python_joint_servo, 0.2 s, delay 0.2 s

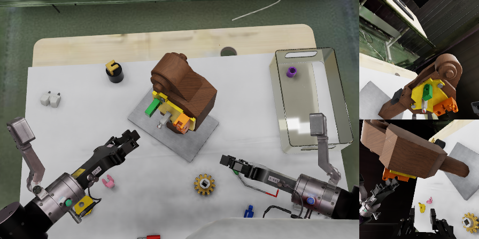R joints 24 67 -85 -114 108 -11 17, 282 -44 192, 45 84 -30, 19 -42 -89, 27. L joints 16 76 42 -117 -99 -17 -18, 328 158 224, 70 -67 -25, -28 -57 77, 20. Camera 112 64 964, 32 -1 -95, -3 -100 0
right.servo_j([0.411, 1.167, -1.484, -1.988, 1.883, -0.184, 0.289])
right.gripper.move(0.027)
left.servo_j([0.275, 1.318, 0.733, -2.034, -1.724, -0.304, -0.320])
left.gripper.move(0.020)

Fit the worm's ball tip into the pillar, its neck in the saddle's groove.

right.servo_j([0.503, 1.278, -1.467, -2.003, 1.730, 0.047, 0.242])
left.gripper.move(0.021)
